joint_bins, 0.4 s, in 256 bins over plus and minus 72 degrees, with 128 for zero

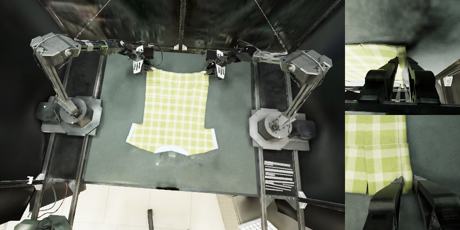R joints -56 18 30 60 35 -107, 289 -150 29, -1 61 -79, 100 2 0, 12. L joints 55 18 30 -58 37 105, 292 148 27, -2 -62 -79, 100 -1 -2, 11. Camera -240 0 968, 28 1 -96, 7 -100 1

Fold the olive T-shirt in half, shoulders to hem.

128 128 128 128 128 128 0 128 128 128 128 128 128 0
